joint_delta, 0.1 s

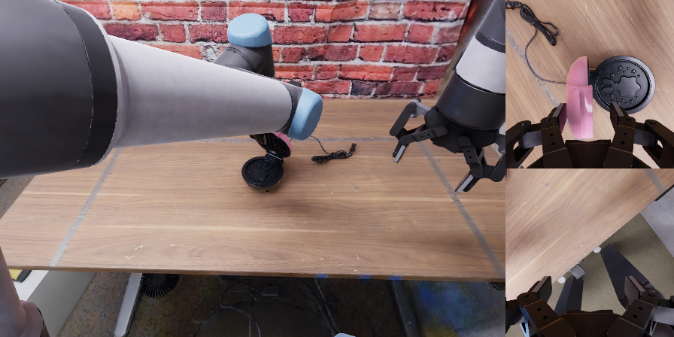R joints -204 -118 117 -89 -89 17, 325 -244 310, 0 2 -100, -66 -75 -2, 85. L joints -215 -70 101 -137 -90 89, 609 -5 166, 23 -15 -96, -80 53 -28, 52. Camera 28 18 623, 69 2 -72, 2 -100 -2

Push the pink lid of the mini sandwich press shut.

L498456648306504496501
